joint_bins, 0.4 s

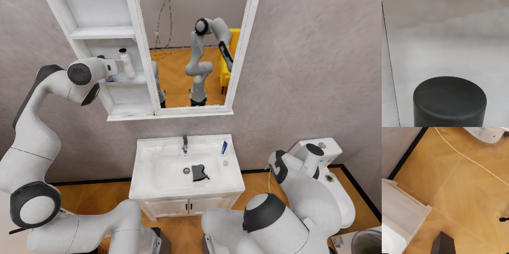R joints -10 -24 -50 -147 -23 129 58, 214 -579 262, 0 0 -100, -82 -57 0, 78. L joints -86 -45 64 -96 78 136 6, 641 330 722, 92 13 -38, 14 -99 0, 63. Camera -122 -40 1116, 65 -4 -76, -7 -100 0

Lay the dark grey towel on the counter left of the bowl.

128 128 128 128 128 128 128 254 166 115 93 94 128 121 120 206
